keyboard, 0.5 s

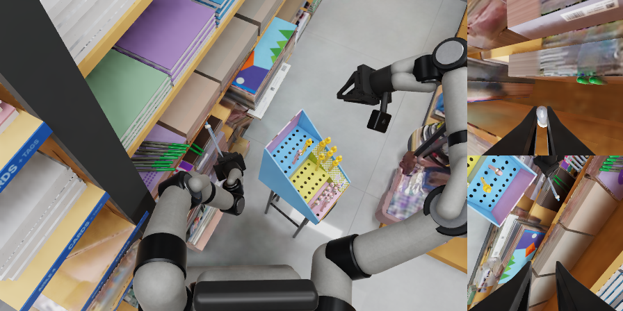R 275 740 506, -55 81 19, -83 -55 -8, 22. L -28 1172 552, -36 50 79, -90 4 -43, 8. Camera 1259, 1 91 42, 100 -1 0

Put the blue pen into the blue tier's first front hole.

L> d44 r26 w33 i7 e19 j2 x8
